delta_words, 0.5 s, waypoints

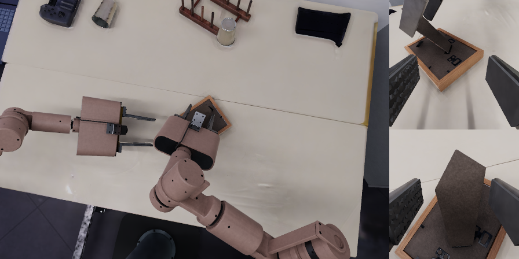R 11 794 182, 23 71 67, 92 8 -39, 63. L -133 789 131, 91 41 -3, -10 16 -98, 63. Camera 895, -1 99 17, 100 1 0

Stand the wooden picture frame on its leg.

R right 5 down 13 away 11 tipaway 0 open 1 L right 0 open 1
